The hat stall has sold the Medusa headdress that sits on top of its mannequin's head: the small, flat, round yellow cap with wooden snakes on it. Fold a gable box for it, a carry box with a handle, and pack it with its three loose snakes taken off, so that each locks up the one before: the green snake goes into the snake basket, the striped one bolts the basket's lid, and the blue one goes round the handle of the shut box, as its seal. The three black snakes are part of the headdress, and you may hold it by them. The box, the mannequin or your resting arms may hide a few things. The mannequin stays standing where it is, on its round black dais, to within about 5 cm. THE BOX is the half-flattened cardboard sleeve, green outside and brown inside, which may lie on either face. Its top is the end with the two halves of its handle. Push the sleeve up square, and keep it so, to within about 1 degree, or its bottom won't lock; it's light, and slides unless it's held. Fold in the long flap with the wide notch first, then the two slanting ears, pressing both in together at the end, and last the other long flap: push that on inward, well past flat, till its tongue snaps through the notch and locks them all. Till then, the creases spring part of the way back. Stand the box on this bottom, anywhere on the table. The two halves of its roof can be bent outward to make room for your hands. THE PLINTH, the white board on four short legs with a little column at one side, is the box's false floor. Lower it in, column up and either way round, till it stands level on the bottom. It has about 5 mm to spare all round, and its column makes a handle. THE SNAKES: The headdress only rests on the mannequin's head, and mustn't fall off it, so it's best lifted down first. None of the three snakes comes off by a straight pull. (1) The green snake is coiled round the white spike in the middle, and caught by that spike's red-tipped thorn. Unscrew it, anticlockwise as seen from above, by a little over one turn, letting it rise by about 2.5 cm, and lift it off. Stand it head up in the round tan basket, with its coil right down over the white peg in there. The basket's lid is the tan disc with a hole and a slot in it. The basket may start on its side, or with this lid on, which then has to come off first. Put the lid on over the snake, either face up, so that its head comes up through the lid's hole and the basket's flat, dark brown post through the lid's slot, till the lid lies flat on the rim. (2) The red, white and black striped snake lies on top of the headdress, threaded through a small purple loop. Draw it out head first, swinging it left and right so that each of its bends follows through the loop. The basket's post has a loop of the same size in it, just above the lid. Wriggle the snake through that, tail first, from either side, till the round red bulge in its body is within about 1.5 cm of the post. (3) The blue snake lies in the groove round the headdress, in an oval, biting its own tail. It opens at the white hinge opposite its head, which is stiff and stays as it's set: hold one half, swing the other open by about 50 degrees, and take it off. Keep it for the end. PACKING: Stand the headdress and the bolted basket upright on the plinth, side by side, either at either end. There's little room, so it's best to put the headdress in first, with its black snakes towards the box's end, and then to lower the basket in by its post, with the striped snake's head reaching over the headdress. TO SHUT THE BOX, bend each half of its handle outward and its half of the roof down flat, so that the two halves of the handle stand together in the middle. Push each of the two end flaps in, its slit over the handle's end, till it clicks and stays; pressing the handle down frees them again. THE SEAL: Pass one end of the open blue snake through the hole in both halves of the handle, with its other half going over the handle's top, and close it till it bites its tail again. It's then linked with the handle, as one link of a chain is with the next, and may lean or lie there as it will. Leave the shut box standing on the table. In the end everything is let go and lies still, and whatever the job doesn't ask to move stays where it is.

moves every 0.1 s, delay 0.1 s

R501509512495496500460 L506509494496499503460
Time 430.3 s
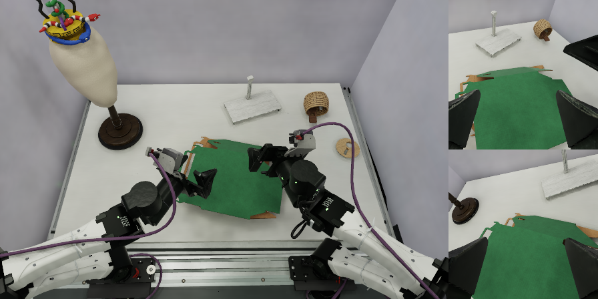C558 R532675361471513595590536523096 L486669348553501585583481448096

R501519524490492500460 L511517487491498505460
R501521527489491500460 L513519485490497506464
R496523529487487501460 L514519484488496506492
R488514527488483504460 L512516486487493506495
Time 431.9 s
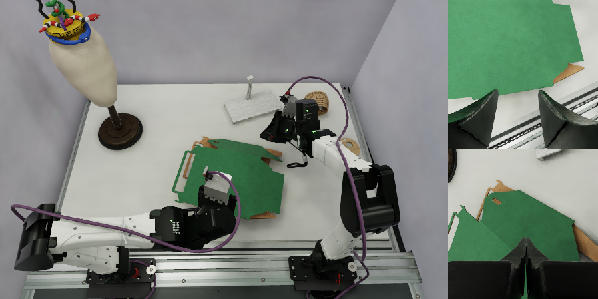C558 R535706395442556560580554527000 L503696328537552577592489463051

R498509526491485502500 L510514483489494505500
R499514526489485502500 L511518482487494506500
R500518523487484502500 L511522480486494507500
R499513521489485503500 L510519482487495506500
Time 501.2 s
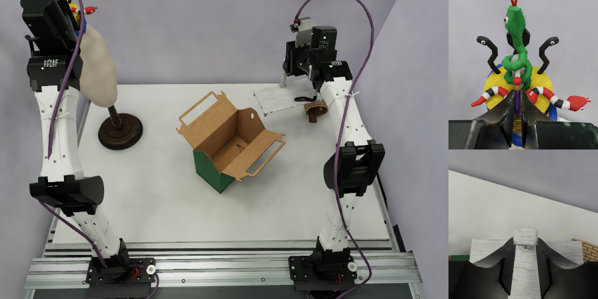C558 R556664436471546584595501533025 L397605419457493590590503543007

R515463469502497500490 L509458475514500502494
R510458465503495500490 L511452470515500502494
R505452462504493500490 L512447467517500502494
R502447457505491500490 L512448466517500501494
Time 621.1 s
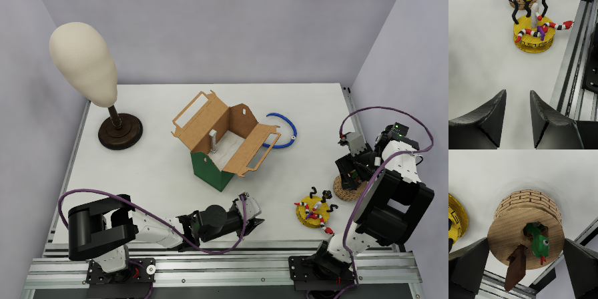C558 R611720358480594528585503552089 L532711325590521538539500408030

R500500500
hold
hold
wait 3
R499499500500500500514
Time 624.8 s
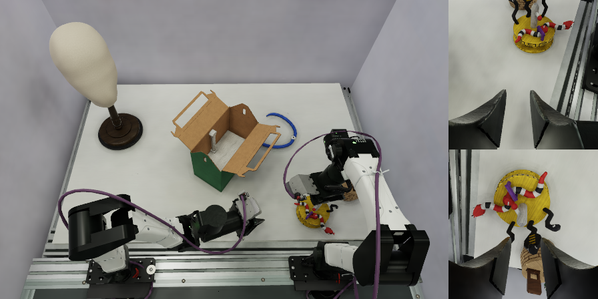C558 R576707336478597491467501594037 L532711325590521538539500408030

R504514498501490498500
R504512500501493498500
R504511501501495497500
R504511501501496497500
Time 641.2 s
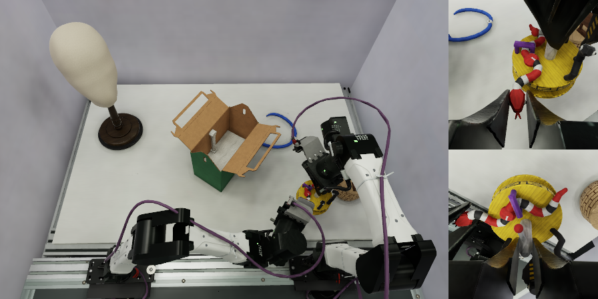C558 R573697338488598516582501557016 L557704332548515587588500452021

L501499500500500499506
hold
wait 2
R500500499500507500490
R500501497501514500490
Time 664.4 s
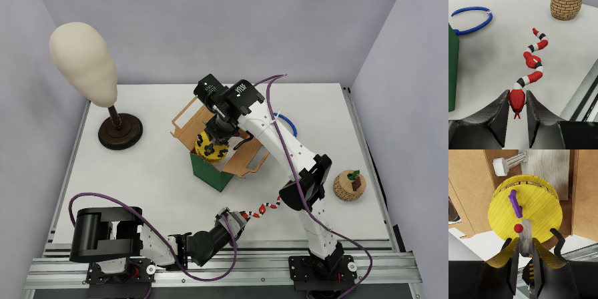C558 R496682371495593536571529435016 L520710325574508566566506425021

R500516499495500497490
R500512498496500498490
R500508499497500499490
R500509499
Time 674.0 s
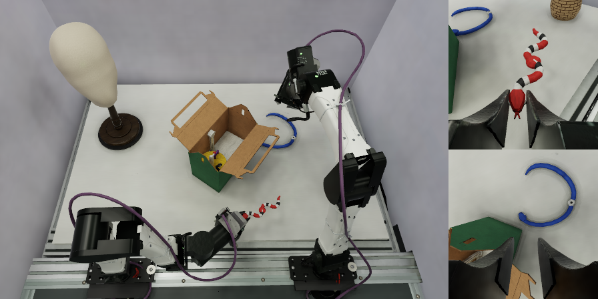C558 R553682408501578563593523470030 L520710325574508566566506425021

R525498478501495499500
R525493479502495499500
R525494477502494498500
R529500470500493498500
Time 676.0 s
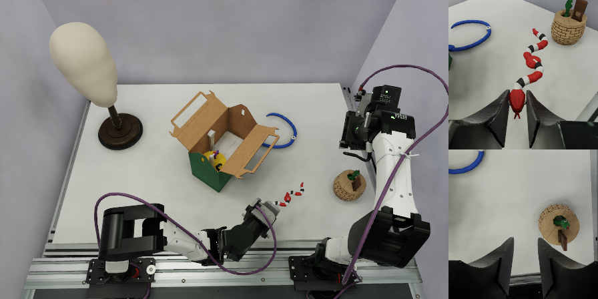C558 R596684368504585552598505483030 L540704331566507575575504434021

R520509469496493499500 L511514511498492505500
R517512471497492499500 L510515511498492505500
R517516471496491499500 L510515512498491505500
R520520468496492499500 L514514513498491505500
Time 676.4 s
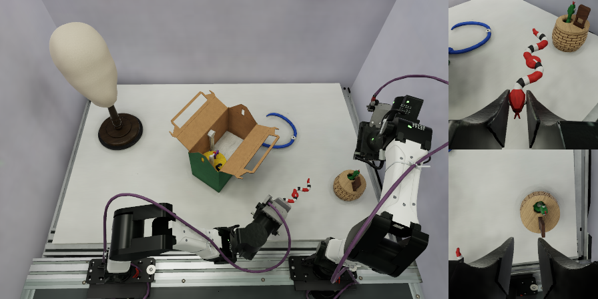C558 R605686359506587549599501486030 L546703333562508578578504437021

R517517473497494500500 L510514512499492505500
R506520483499493500500 L506515511499493505500
R498523492500493501500 L503516510499493505500
R495526496501495502500 L504516510498493505500
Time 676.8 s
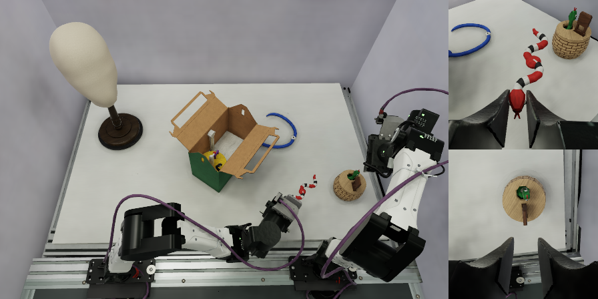C558 R612690351506589545599499489030 L552703335559508580580504441021

R499522500502497501500 L504515510498493505500
R501517502504498501500 L502515509498494505500
R501513503505498500500 L500516509499495505500
R500512503505499501500 L498517508499495505500
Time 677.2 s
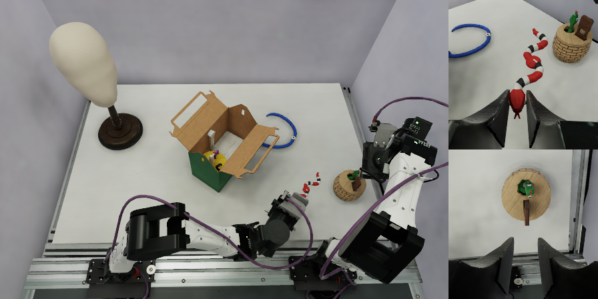C558 R611697350504590543600500492030 L555702336557509582582504443021

R499512503504499501500 L498517508499495504500
R499512503504499501500 L499516508499495504500
R499512502504499501500 L500514508499495503500
R499510502503499501500 L499514507499495503500
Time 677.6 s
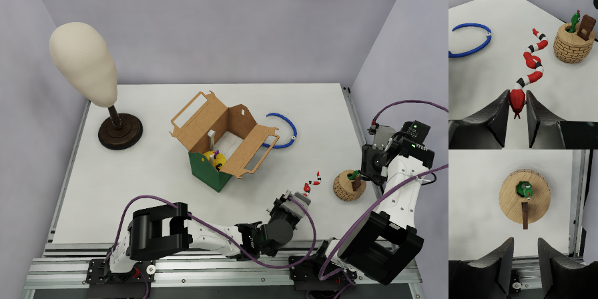C558 R612700350504590544600499492030 L556702337555510583583505444021

R499506502503499501500 L497514507499496504500
R498504503504499501500 L495515506499496504500
R498504502503499501500 L494515506499496504500
R498504502503499502500 L495515506499496503500
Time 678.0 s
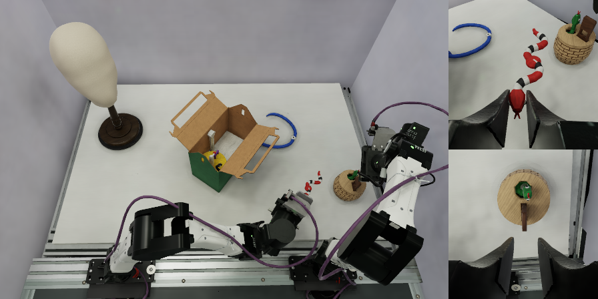C558 R612701350504590544600499492030 L557702337555510583583505445021

R497504501503499502500 L495514505499497503500
R497504501503499502500 L495514505499497503500
R497504501503499502500 L495514505499497503500
R497504501503499502500 L495514505499497503500
R497504501503499502500 L495514505499497503500
R497504501503499502500 L495514505499497503500
R497504501503499502500 L496513505499497503500
R497504501 L497511504500498503500
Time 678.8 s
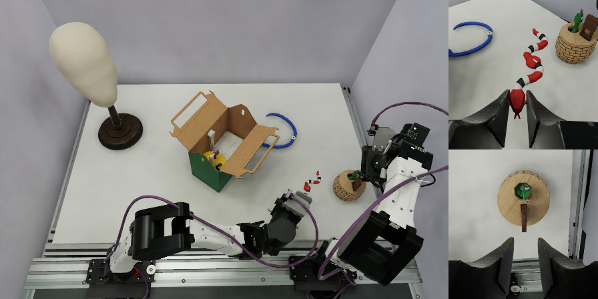C558 R612701350504589545600499493030 L556704338553511584584506446021

R497502501 L498506502
R497503501
R498502501
R498503501
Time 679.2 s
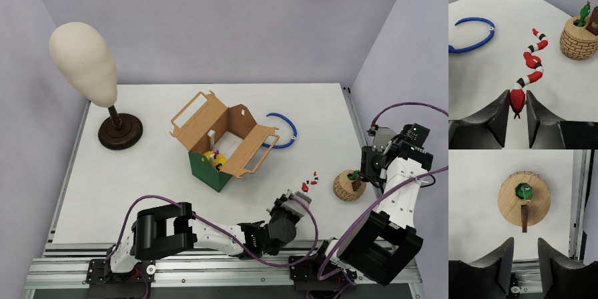C558 R612701350504589545600500493030 L555706338552512584584507447021

R498503501
R498503501
R497503500
R497503500
R498502500
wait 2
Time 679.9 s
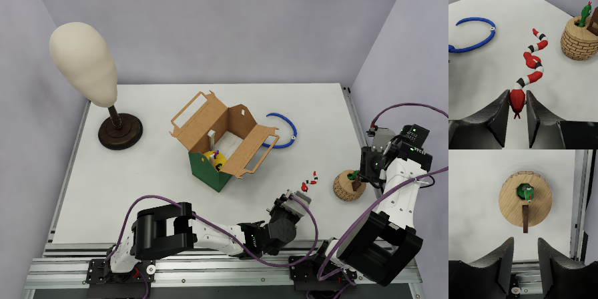C558 R612701350503589546600500493030 L555706338552512585585507447021

R499507504
R499514508502499501500
R499513507
R499515508
R499515508
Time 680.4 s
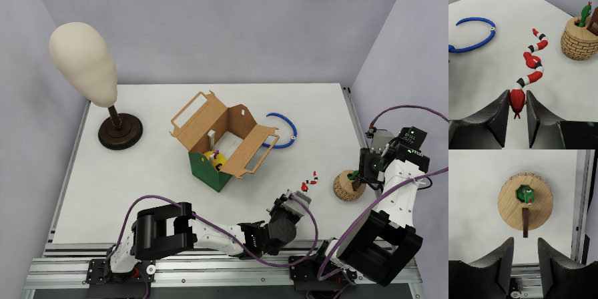C558 R612704351503588546600500494030 L555706338552512585585507447021

R498518507501498501500
R498515506
R498513505
R499511505
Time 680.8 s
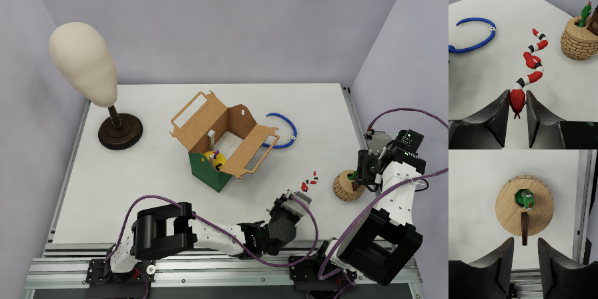C558 R612707351503588547600500494030 L555706338552512585585507447021

R498513504
R498514503
R498515503
R498512503
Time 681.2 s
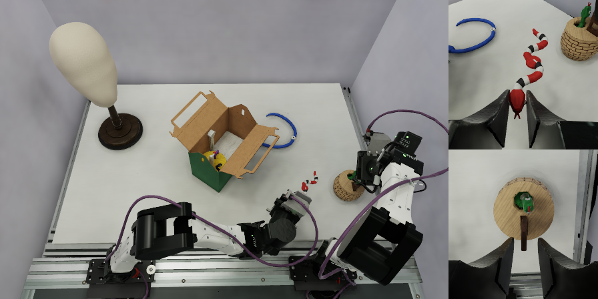C558 R612710352503588548600500494030 L555706338552512585585507447021

R498509503
R498506503
R497506502
R497506502
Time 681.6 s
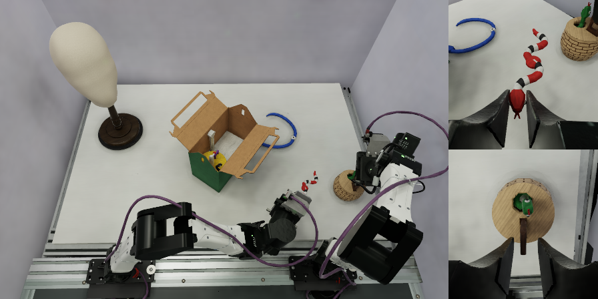C558 R612711352503588548600500494030 L555706338552512585585507447021

R497506501
R497504501
R497504501
R497504501
R497504501
R497504500
R497504500
R497504500
R497504500
R497503501
R497503501
R498503501
R498502501
R498502501
R498502501
R498502501
R498502501
R498502501
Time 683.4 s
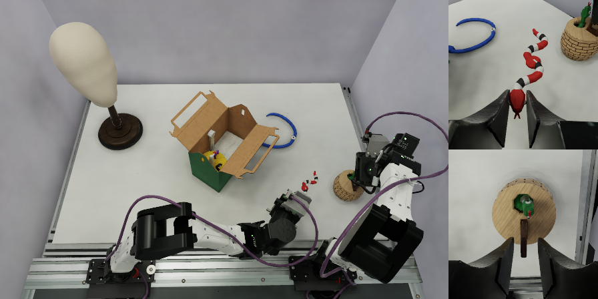C558 R612712352502588548600501494030 L555706338552512585585507447021

R498501501
hold
hold
hold
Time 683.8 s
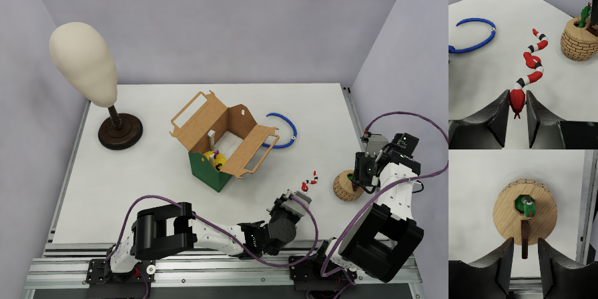C558 R612712353502588548600501495030 L555706338552512585585507447021

R499500500500500500470
R499500500500500500470
R500500500500500500480
R500500499500501500495
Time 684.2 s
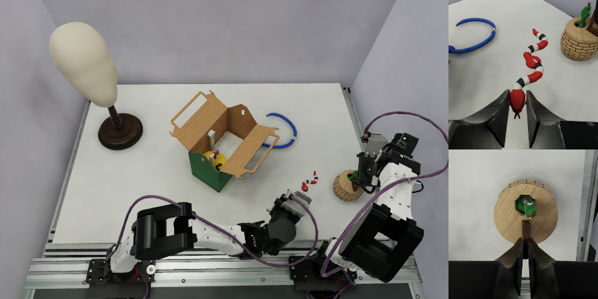C558 R612712353502588548600501495006 L555706338552512585585507447021

R500500499500501500494
R500500500500501500494
R494492501500493500494
R487483503500485500494
R482479505500478500494
R478476506500474500494
R480477509501473500494
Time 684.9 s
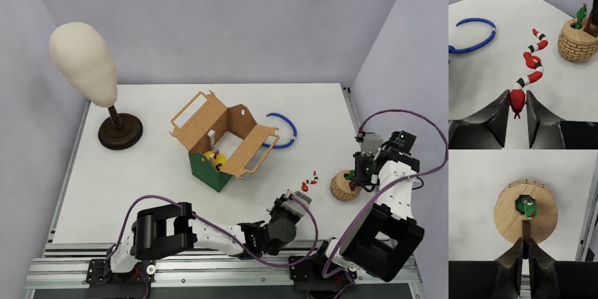C558 R608711353495589546600502507007 L555706338552512585585507447021

R481481509502473499494
R481485509502473500494
R481487509502472500494
R482487510502472500494
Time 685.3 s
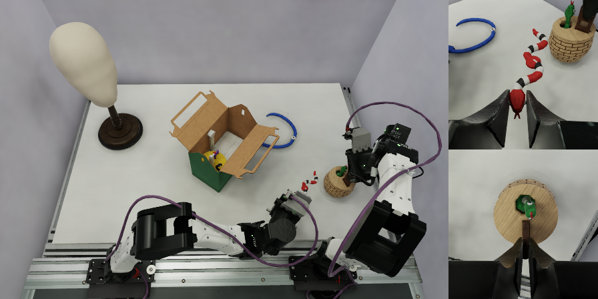C558 R603709355484589543595502532007 L555706338552512585585507447021

R482487511503472500494
R481487511503472500494
R481488510503472501494
R480488510503472501494
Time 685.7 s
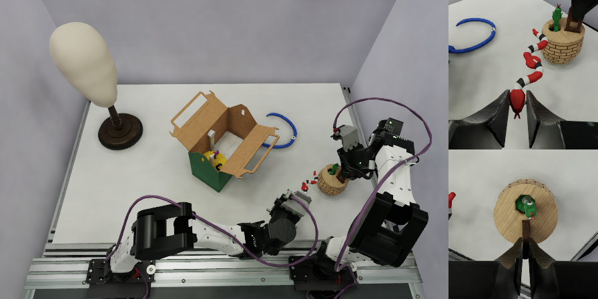C558 R598709358473589537583502556007 L555706338552512585585507447021

R480489509503472501494
R479489508502472501494
R479488507502472502494
R478488506502472502494
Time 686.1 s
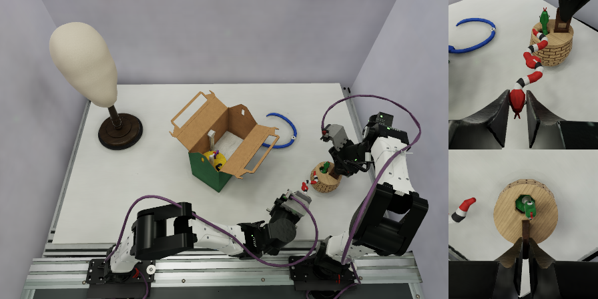C558 R593709361464589529565502576007 L555706338552512585585507447021

R478488504502472502494
R475487501501473502494
R475487499501475503494
R479487497501480503494
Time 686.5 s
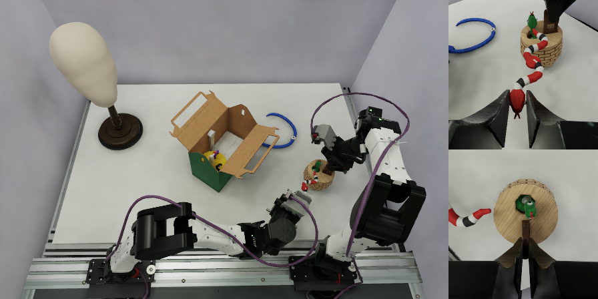C558 R587709364458589519543501590007 L555706338552512585585507447021

R483487495500484503494
R485487494500488503494
R485487494500490503494
R485487494500491503494
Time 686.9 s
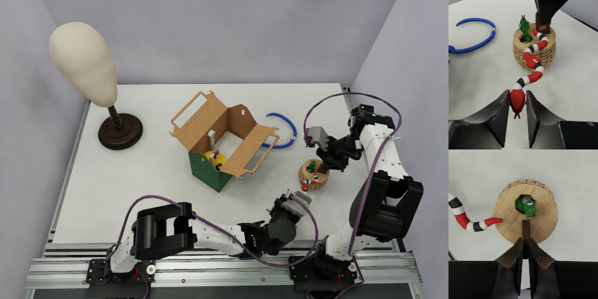C558 R583708364456589513528500596007 L555706338552512585585507447021

R486487494499492503494
R486486494499492503494
R488486495499493503494
R491487495499496503494
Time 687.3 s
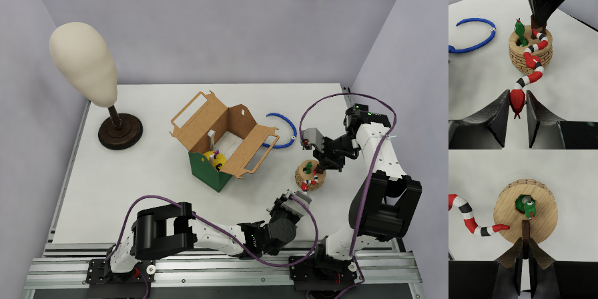C558 R580708363455589509520500598007 L555706338552512585585507447021

R493489495499498503494
R495489495499499503494
R495489496
R495489496
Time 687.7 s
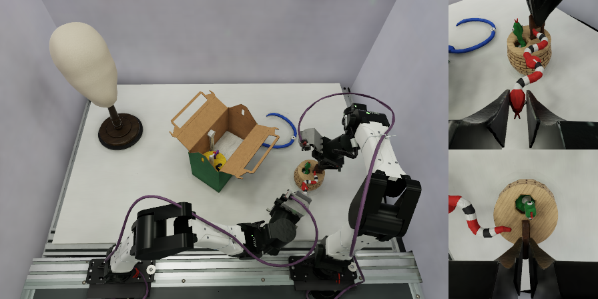C558 R579707363454589508517500598007 L555706338552512585585507447021

R495489496499500503494
R495489496499500503494
R495489496499500503494
R495489496499500503494
R495489496499500503494
R495490496
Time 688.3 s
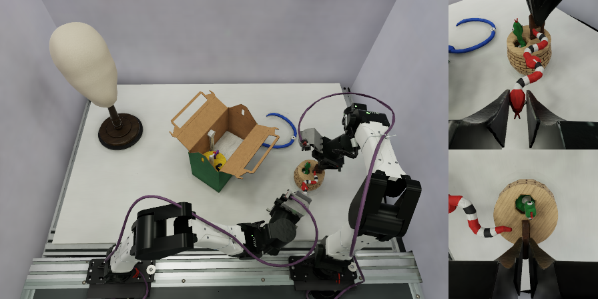C558 R579707363454588508517500599007 L555706338552512585585507447021

R496492497
R497496497
R499497498
R499497499
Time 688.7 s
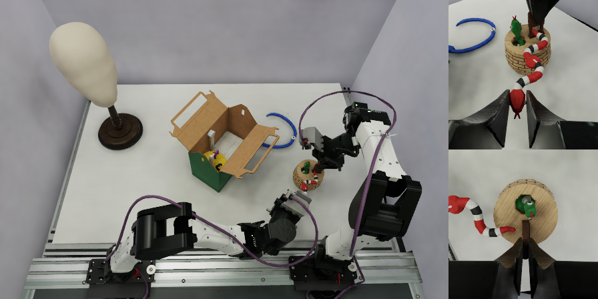C558 R578705362452588507517501599007 L555706338552512585585507447021

R499497499
R499497500
R500497500
R500497500
R500497500
R500497500
R500497500
R500497500
R500498500
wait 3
R499496500501502500494
R498493500501503500494
R498491500502504500494
R496492498502504500494
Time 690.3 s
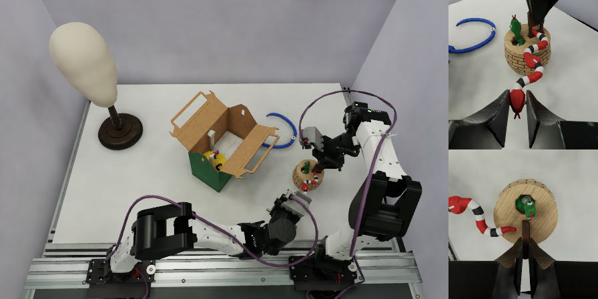C558 R578705362452587507517501598007 L555706338552512585585507447021

R495494495501504500494
R494497494
R494500492
R493503490498502500494
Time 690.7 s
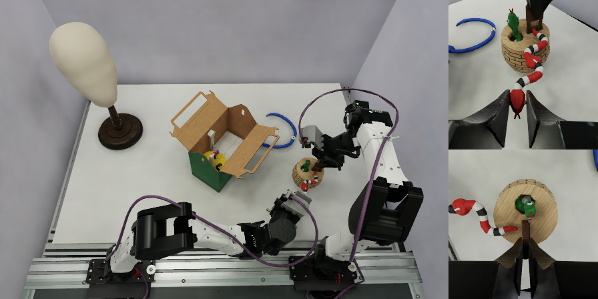C558 R577702362453587511519498598007 L555706338552512585585507447021

R494505489498502500494
R495507487497501500494
R497507486497501500494
R499506487497501500494
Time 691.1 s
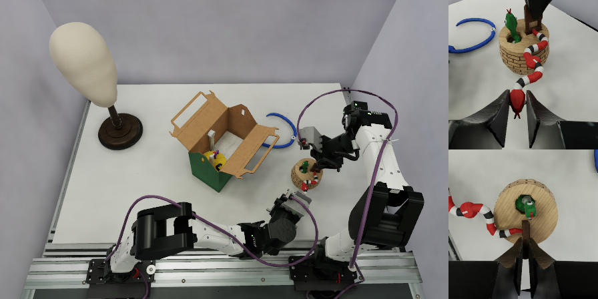C558 R576701361453587511518497598007 L555706338552512585585507447021

R499506485497500500494
R500506482496499500494
R500506481495499501494
R501507479494499501494
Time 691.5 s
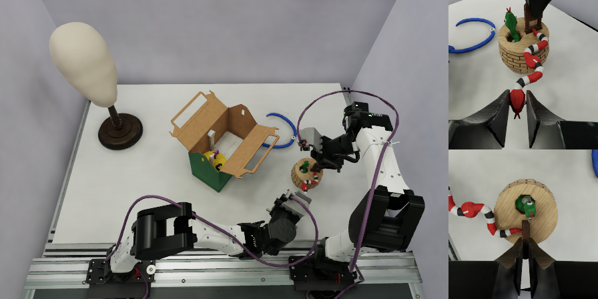C558 R575700360453587513517495598007 L555706338552512585585507447021

R501507476493499501494
R500506475493500501494
R500507472492502501494
R499507470492503501494
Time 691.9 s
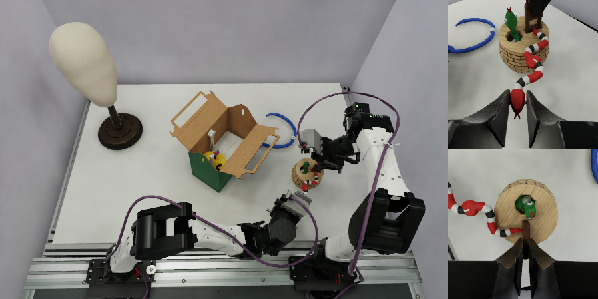C558 R576700360453587514514492599007 L556706338552512584584507447021

R499508470491504502494
R497509469490508502494 L499501502
R495511468488511503494 L498501503
R494512468487512503494 L498501502
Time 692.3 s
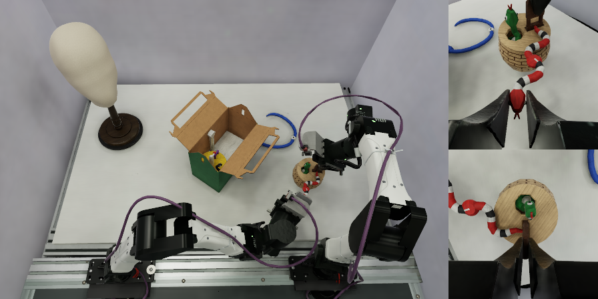C558 R576699358454587518515488598007 L556706338553512584584507446021

R495512469486511503494 L498501502
R496513470485509503494 L499500503
R495513470485508504494 L499500503
R495514470485507504494 L499500503
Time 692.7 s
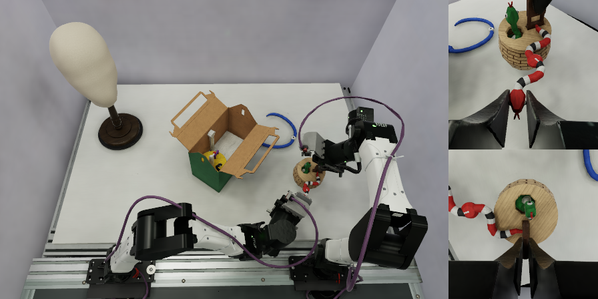C558 R576698358455587522520486597007 L556706338553512584584507446021

R495514470485506504494 L499500503
R495513470485506503494 L499500503
R495513470484506504494 L499500503
R495514470484506504494 L499500502
R497513476484506504494 L499500502
R499513482485506504494 L499500502
R499513482485506504494 L499500502
R500512486485506503494 L499500502
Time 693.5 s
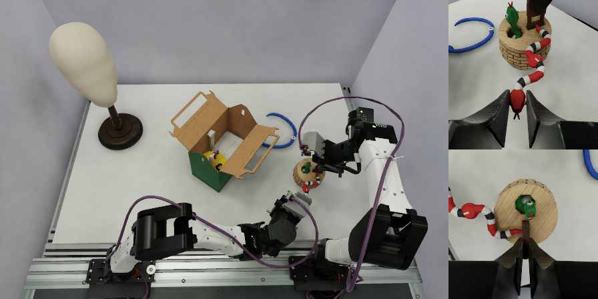C558 R576699358455587522521487597007 L556706338553512584584508446021

R501509490487506503494 L499499502
R502507492488506503494 L499498502
R502507492489506503494 L500498502
R503507494491506502494 L500499502
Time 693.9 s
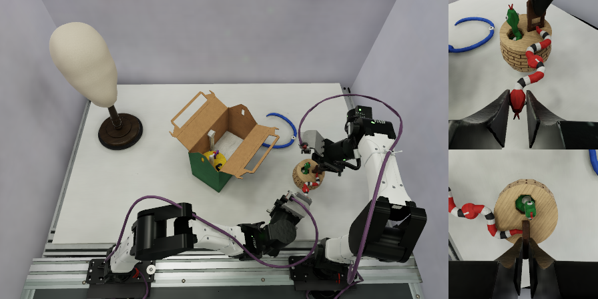C558 R576700358454587518522492597007 L555706338552512584584508447021

R504506497492506502494 L500498502
R505506499492506502494 L500498501
R506506501493506501494
R506506499494506501494
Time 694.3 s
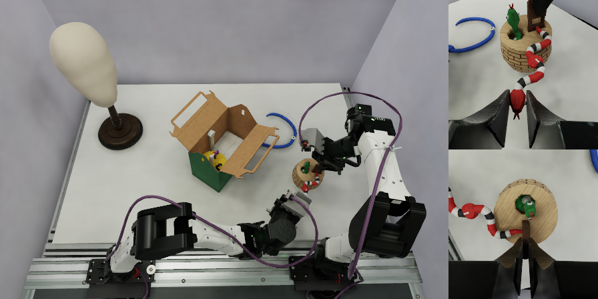C558 R576700359453587516523494597007 L555706338552512585584508447021

R506505498495505500494
R505505497495505500494 L501499498
R505505497495505500494 L501499498
R505505497495505500494 L501499498
R505505497495505500494 L501499499
R505505497495504500494 L501499499
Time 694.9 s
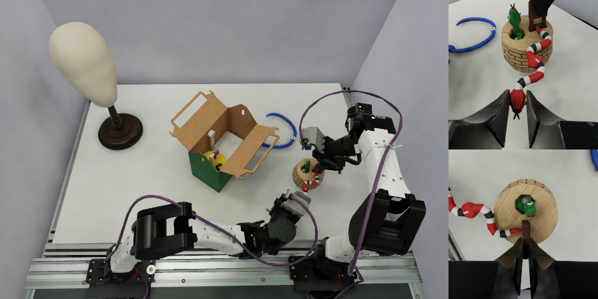C558 R577700360453587516524496597007 L555706339552512585585508447021

R504505497496504500494
R504505497496503500494 L501499498
R504504497497503500494 L501499498
R504504497497503500494
R503504497497503500494
R503504497497503500494
R503504497497503500494
R503504497497503500494
R503504497497503500494
R503504497497502500494
R503504497497502500494
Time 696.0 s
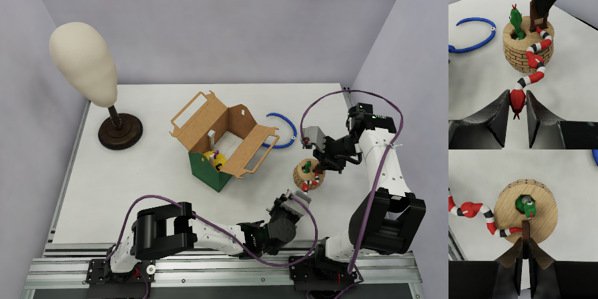C558 R577700359453587515526497596007 L555706339552512585585507447021

R502504498
R501504500
R501503500
R501503500
R501503500
R501503500
R501503500
R499504499
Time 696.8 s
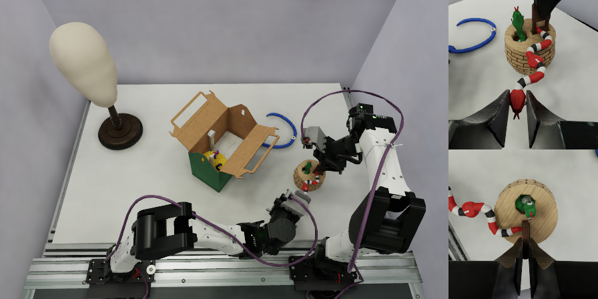C558 R577700359453587515527499596007 L555706339552512585585507447021

R496504498
R495504498
R495504495499499499494
R496504492499498499494
R496504491499497499494
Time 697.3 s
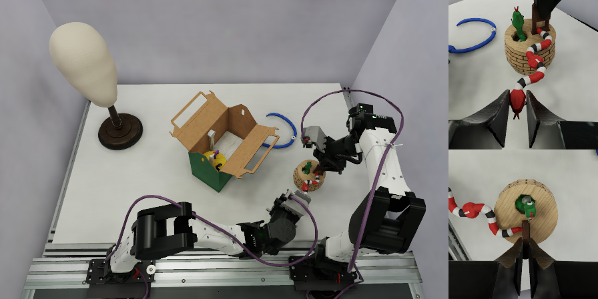C558 R577700359453587515529500596007 L555706339552512585585507447021

R497504488500496499494
R497504485500495499494
R498504484500495499494
R499503484500495499494
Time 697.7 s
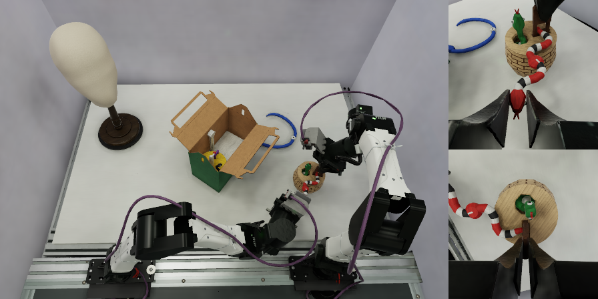C558 R577701357453587514528500596007 L555706339552512585585507447021

R499503485500495499494
R499503484499495499494
R499503483499497499494
R499503483
